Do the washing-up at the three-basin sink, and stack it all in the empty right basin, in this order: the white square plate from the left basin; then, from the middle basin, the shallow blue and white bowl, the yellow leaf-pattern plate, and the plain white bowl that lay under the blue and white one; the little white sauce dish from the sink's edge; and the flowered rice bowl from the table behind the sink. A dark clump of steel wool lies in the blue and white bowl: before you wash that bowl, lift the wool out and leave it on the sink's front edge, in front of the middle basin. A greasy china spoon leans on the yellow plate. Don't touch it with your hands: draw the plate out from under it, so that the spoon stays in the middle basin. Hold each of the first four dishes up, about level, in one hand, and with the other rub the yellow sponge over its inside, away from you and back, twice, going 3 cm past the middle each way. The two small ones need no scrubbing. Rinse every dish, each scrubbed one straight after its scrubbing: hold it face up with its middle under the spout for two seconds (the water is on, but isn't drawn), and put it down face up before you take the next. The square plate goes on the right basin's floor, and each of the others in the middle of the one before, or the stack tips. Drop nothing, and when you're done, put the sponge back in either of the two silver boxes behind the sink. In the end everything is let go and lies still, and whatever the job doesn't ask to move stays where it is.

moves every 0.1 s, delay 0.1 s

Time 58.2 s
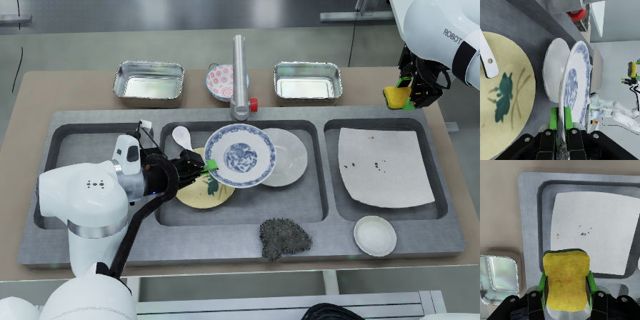C562 R591669377500600498511498401044e601586259 L488695348582541539538409516006e452612218

R507497506501499499490 L500502499
R510497508 L500502499
R509498507501500500490 L500502499
R507499505 L500502499
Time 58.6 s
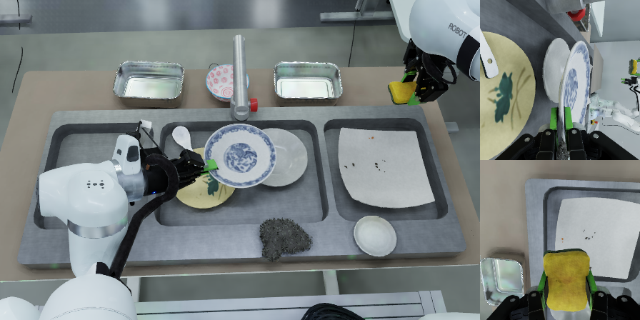C562 R594668379500600499511499401044e601586261 L488695348582541539538409516006e452612218

R506498504
R506498505 Le496495502
R506498506501500500490 Le495495502
R505499503
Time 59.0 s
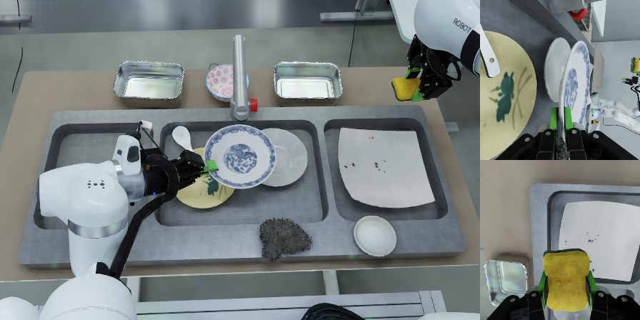C562 R596668381500600500511500401044e601586262 L488696348582542539539409516006e452612218

R502499501
hold
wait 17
L504500498
L509500496
